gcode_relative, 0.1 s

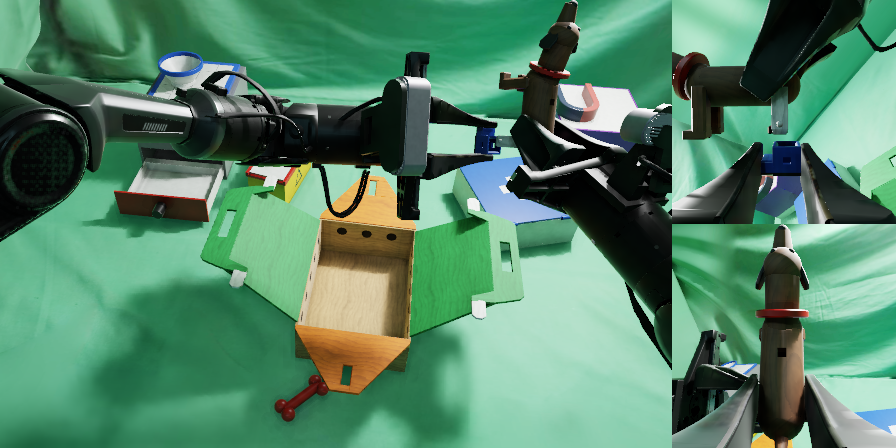R 338 -139 267, 88 46 8, 46 -84 -29, 30. L 364 -90 236, 18 -98 -7, -56 -5 -82, 26. Camera -130 16 575, 72 5 -69, 10 -99 4

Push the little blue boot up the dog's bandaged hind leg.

T1 G91 G1 X0.0 Y0.0 Z0.0 A0.0 B0.0 C0.0 S0.0
T2 G91 G1 X-0.1 Y0.0 Z1.5 A0.0 B0.0 C0.0 S0.0
